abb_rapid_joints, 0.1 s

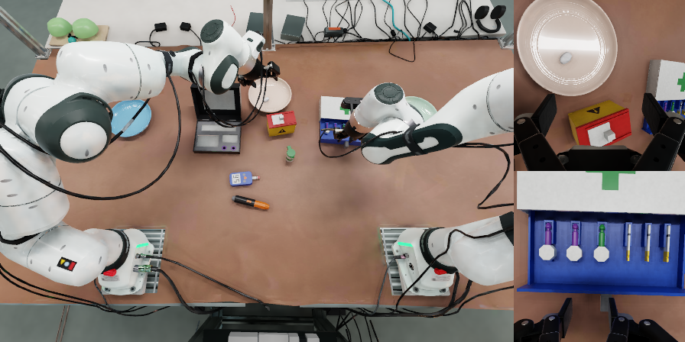R joints 22 11 5 -147 -17 162 48, 419 -305 67, 12 -2 -99, -9 -100 1, 43. L joints -21 38 -20 -95 0 158 -37, 613 12 184, 25 -41 -88, -1 -91 42, 88. Camera -11 32 940, 33 2 -95, -1 -100 -3
T_ROB_R: MoveAbsJ [22.0,10.7,5.1,-147.0,-17.1,162.5,47.9], vmax, fine, tool0;
T_ROB_R: g_MoveTo 43.2;
T_ROB_L: MoveAbsJ [-20.7,37.6,-19.8,-95.0,-0.3,157.9,-37.1], vmax, fine, tool0;
T_ROB_L: g_MoveTo 88.2;

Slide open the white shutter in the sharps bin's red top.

T_ROB_R: MoveAbsJ [22.8,7.5,10.6,-137.4,-9.7,148.5,42.6], vmax, fine, tool0;
T_ROB_R: g_MoveTo 43.6;
T_ROB_L: MoveAbsJ [-17.6,31.9,-23.4,-103.6,-14.0,160.5,-50.4], vmax, fine, tool0;
